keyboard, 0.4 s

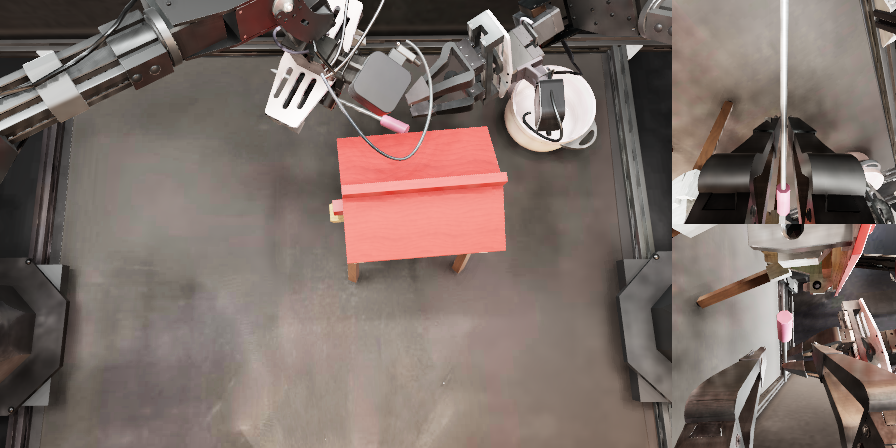R 93 559 263, -84 24 -49, -26 -96 -2, 34. L -10 579 286, 26 97 2, 48 -15 86, 4. Camera 705, -1 98 20, 100 1 0

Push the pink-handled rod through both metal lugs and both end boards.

R> a10 f3 s5 x1 L> x4
